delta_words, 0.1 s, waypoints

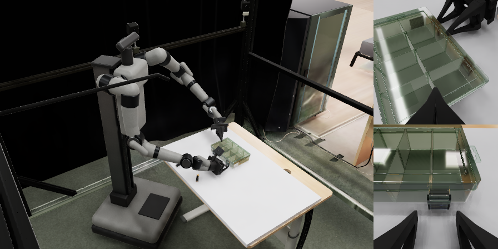R 205 1264 1451, 73 43 53, 58 1 -81, 43. L 205 1222 1628, 11 50 -86, -99 -1 -13, 0. Camera 1282, 0 56 83, 100 0 0

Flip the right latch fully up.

R right 16 away 6 ccw 1 close 26 L left 4 down 6 away 2 tipaway 0
